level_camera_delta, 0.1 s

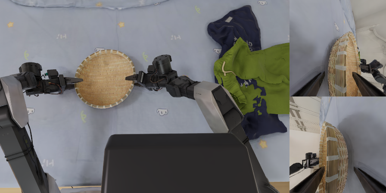R -57 693 280, -85 49 18, 49 87 -4, 65. L -296 694 273, 82 48 31, 49 -87 6, 61. Camera 750, 0 96 29, 100 0 0

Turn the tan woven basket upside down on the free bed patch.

R493507501500501499499 L507506501500501501501
